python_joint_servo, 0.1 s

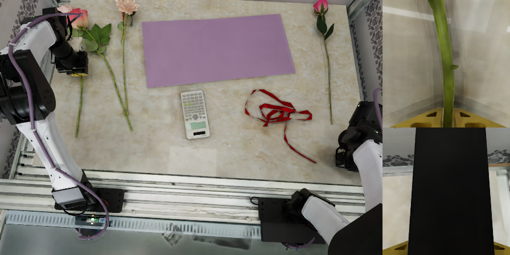R joints -26 69 35 -40 36 63, 162 -490 88, -4 -63 -77, -100 7 0, 41. L joints 14 131 101 -59 1 6, 426 413 13, 1 0 -100, 15 -99 0, 4. Camera 10 5 796, 29 1 -96, 6 -100 1
right.servo_j([-0.447, 1.207, 0.619, -0.696, 0.623, 1.099])
right.gripper.move(0.041)
left.servo_j([0.253, 2.286, 1.760, -1.029, 0.018, 0.097])
left.gripper.move(0.004)

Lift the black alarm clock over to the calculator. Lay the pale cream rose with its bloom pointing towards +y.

right.gripper.move(0.000)
left.servo_j([0.253, 2.278, 1.775, -1.052, 0.018, 0.097])
left.gripper.move(0.000)
